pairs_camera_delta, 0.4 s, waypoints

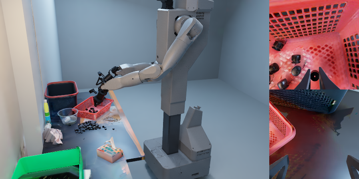R -323 -27 2245, -75 66 2, -38 -45 80, 89. L -328 131 2108, -44 71 55, 50 -31 81, 13. Base. Camera 884, 0 -94 -34

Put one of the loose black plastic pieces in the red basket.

R: grip=-1 | L: position x=-2 y=+9 z=+10 rotation rx=-0.1 ry=-0.1 rz=+0.0 grip=-13 | base forward=+0 left=+0 turn_left=+0.0
